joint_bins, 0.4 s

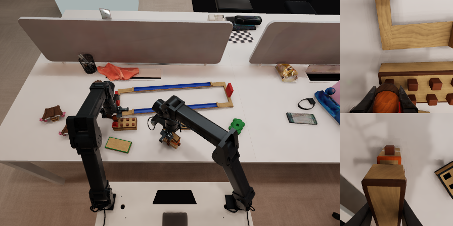R joints 48 129 123 -84 1 -6, 292 17 100, 0 0 -100, 81 -59 0, 31. L joints 5 119 100 -68 0 -2, 406 322 59, 1 0 -100, 9 -100 0, 29. Camera -93 41 915, 53 -2 -85, 0 -100 2

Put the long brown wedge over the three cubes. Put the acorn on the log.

128 128 128 128 128 128 0 129 128 127 129 128 129 0
